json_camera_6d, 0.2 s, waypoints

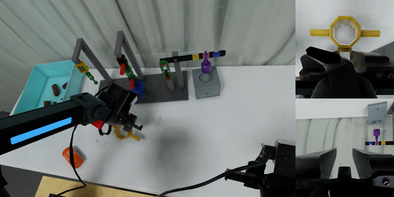R 258 115 403, 36 -54 76, -93 -12 36, 29. L -78 85 733, 26 22 94, -86 -38 33, 30. Camera 705, -26 -49 -84
{"right": {"position": [0.258, 0.115, 0.403], "rotation": [0.103, 0.834, 0.541, -0.926, -0.118, 0.358], "gripper": 0.029}, "left": {"position": [-0.078, 0.085, 0.733], "rotation": [-0.433, 0.896, -0.094, -0.863, -0.382, 0.331], "gripper": 0.030}}

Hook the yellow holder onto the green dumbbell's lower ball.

{"right": {"position": [0.258, 0.115, 0.403], "rotation": [0.105, 0.835, 0.540, -0.924, -0.118, 0.363], "gripper": 0.030}, "left": {"position": [-0.112, 0.044, 0.743], "rotation": [-0.128, 0.954, 0.271, -0.949, -0.197, 0.245], "gripper": 0.000}}
